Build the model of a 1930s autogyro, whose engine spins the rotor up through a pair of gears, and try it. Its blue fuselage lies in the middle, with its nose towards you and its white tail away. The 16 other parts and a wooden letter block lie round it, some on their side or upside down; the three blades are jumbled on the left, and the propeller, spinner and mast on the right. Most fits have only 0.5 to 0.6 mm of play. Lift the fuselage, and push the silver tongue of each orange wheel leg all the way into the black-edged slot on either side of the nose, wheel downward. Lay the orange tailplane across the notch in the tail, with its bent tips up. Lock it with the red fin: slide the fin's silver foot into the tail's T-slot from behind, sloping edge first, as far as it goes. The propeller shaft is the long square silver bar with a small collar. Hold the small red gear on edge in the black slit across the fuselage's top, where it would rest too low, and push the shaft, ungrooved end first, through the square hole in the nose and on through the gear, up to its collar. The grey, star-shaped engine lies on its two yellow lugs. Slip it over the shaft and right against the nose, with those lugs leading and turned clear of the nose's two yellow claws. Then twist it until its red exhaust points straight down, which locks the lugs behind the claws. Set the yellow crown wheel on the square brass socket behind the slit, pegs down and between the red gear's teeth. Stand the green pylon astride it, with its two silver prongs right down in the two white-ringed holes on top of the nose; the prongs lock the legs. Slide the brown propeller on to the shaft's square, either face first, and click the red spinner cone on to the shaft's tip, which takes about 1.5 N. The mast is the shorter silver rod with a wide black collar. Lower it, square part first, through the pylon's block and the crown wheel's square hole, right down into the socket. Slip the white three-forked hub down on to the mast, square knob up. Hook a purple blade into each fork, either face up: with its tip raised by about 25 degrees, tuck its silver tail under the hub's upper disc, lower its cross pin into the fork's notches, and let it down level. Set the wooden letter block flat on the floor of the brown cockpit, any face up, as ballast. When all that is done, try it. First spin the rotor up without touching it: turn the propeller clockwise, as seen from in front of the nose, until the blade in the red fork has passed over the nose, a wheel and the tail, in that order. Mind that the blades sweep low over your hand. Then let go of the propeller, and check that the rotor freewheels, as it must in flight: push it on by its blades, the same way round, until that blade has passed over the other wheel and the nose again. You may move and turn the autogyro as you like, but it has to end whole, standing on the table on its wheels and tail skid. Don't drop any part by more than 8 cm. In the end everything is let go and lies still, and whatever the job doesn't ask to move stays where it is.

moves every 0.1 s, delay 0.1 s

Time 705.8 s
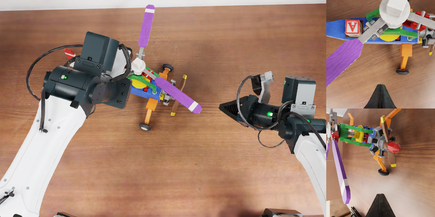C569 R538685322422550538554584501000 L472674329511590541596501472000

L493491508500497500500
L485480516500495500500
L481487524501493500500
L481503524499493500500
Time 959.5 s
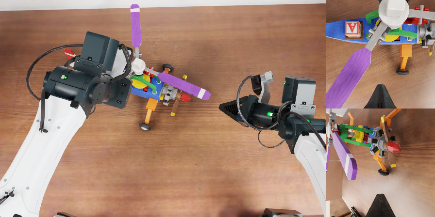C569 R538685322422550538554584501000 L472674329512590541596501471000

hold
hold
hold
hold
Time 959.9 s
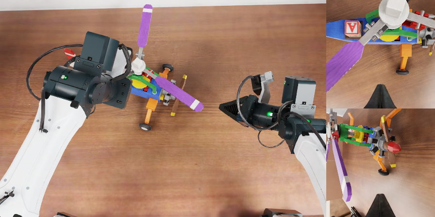C569 R538685322422550538554584501000 L472674329511590541596501471000

hold
hold
hold
hold
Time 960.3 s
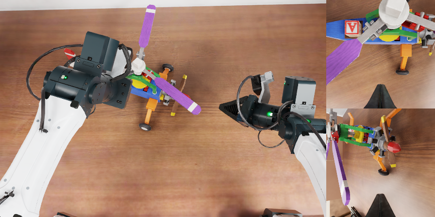C569 R538685322422550538554584501000 L472674329511590541596501472000

L491490511500497500500
L482479522500494500500
L478487531501492500500
L478505530499492501500
L482517523496494501500
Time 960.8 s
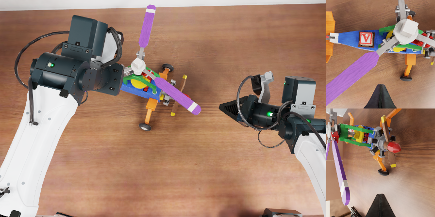C569 R538685322422550538554584501000 L467667335509589544598501479000

L485516520497495501500
L488514517499496500500
L490514514499497500500
L492515512498497500500
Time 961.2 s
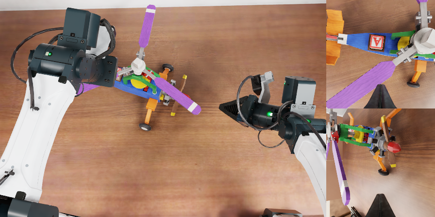C569 R538685322422550538554584501000 L464669339507590544598501483000

L493518510497498501500
L493518510498498501500
L493518510498498500500
L492520508497497501500
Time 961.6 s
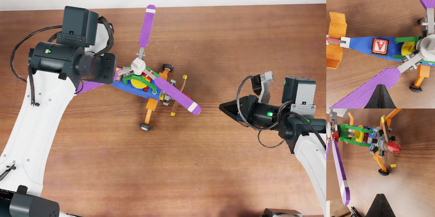C569 R538685322422550538554584501000 L462670342506589546599501485000

L493521505496498501500
L494520503496498501500
L495519502496499501500
L495519501495499501500
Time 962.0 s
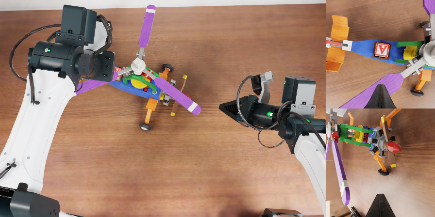C569 R538685322422550538554584501000 L462670343506589546599501485000

L495519501495499501500
L495519501495499501500
L496517500496499501500
L498511500
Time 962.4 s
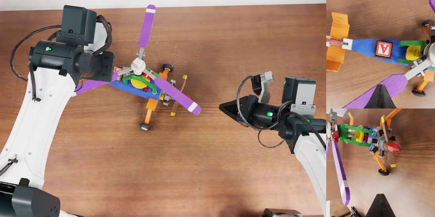C569 R538685322422550538554584501000 L461674344505590543599501486000

L499504500
hold
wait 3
L498504511
L496508522500498500500
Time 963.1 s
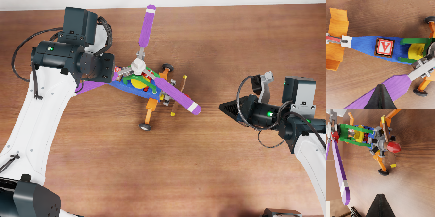C569 R538685322422550538554584501000 L461676344505590542599501487000

L497515521
L499514515
L501511501503500499500
L501517489
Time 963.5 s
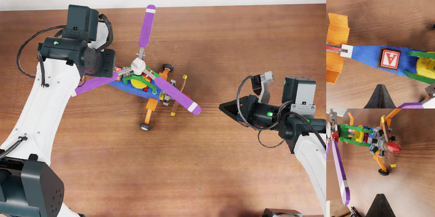C569 R538685322422550538554584501000 L460682350504591542599501488000

L504508478500502500500
L506495471502503500500
L512484469505505499500
L518482469506507499500
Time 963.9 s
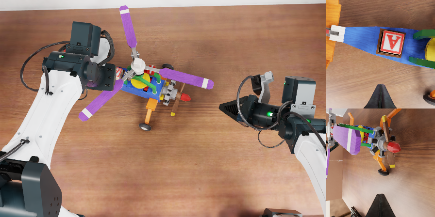C569 R538685322422550538554584501000 L459690343504592538599501488000

L522485472504508499500
L521489476503508499500
L519491481502507499500
L518491483502507499500
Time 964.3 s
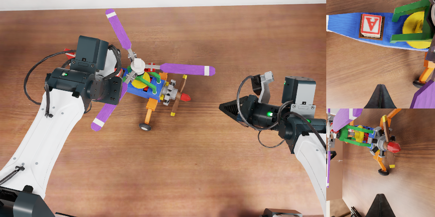C569 R538685322422550538554584501000 L465688335507591540598501481000

L518490486503507500500
L518490486503507500500
L514480488502506499500
L511471490502504499500
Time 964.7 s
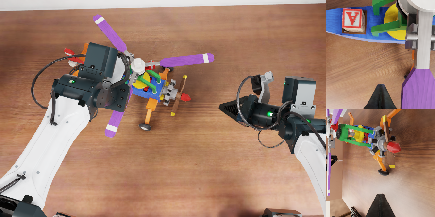C569 R538685322422550538554584501000 L470688330510592539597501474000

L508458495503503499500
L509445503507503498500
L507455505508502498500
L506470503507502498500
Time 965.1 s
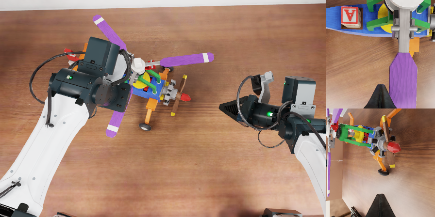C569 R538685322422550538554584501000 L471679329510592538596501473000

L505481499504502499500
L505482499504502499500
L505482500504502499500
L505482500505502498500
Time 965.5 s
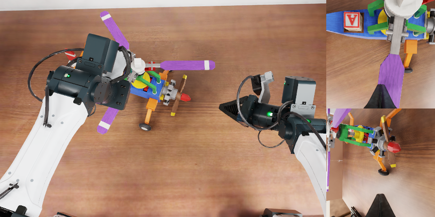C569 R538685322422550538554584501000 L471678329510592538596501473000

L504484500504501499500
L502489499503501499500
L501494500
hold
